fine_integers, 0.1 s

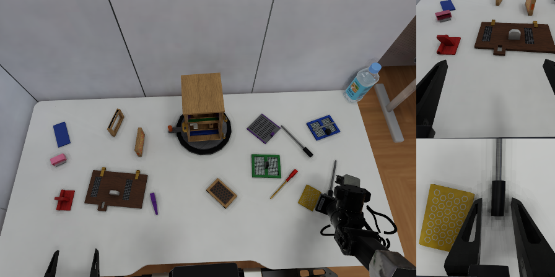R 251 -390 27, 57 -23 -79, -38 -93 0, 30. L 120 329 101, 99 2 -15, 1 -100 -4, 97. Camera 72 -12 879, 42 -1 -91, -5 -100 -1
25149,-38960,2739,28070,-5538,9659,3003,12018,32922,10142,-23614,228,-20205,9700

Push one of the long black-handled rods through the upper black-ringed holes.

25462,-39144,1452,28144,-5506,9528,2572,12018,32922,10142,-23614,228,-20205,9700
